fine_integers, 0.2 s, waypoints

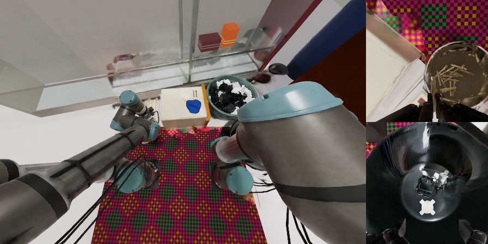R 227 -571 94, -1 0 -100, 100 -8 -1, 87. L 387 276 48, 14 3 -99, -70 71 -7, 7. Camera 67 9 747, 38 1 -93, 2 -100 -1
22724,-57097,9398,-23114,-21258,113,8736,38663,27602,4820,-11371,27802,-322,665

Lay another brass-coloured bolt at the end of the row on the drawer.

22770,-57140,9341,-23081,-21247,41,8753,40915,24438,9220,-6989,28405,-14,0
